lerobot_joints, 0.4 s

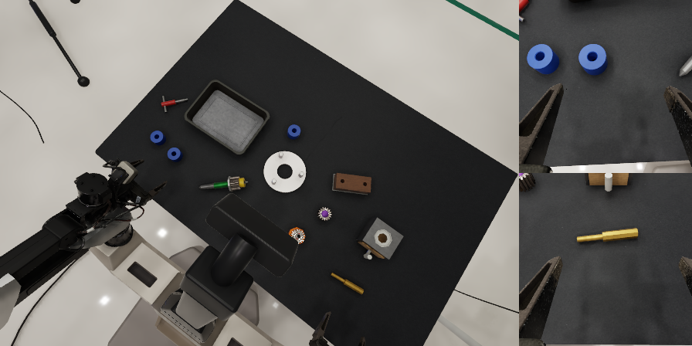R joints -2 2 0 0 -2 0, 143 -332 131, 88 -1 -48, -1 -100 0, 97. L joints 1 14 -4 -1 -2 7, 157 324 131, 81 0 -59, -9 -99 -11, 83. Camera 208 -21 855, 18 13 -98, 59 -80 0
{"right_j1.pos": -1.6, "right_j2.pos": 2.0, "right_j3.pos": -0.1, "right_j4.pos": 0.1, "right_j5.pos": -2.4, "right_j6.pos": 0.0, "right_grip.pos": 100, "left_j1.pos": 1.3, "left_j2.pos": 13.8, "left_j3.pos": -3.9, "left_j4.pos": -1.0, "left_j5.pos": -1.7, "left_j6.pos": 6.7, "left_grip.pos": 85}

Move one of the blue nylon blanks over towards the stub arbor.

{"right_j1.pos": -1.6, "right_j2.pos": 2.0, "right_j3.pos": -0.1, "right_j4.pos": 0.1, "right_j5.pos": -2.4, "right_j6.pos": 0.0, "right_grip.pos": 100, "left_j1.pos": 16.0, "left_j2.pos": 60.2, "left_j3.pos": -21.7, "left_j4.pos": 0.3, "left_j5.pos": -16.5, "left_j6.pos": 24.0, "left_grip.pos": 62}
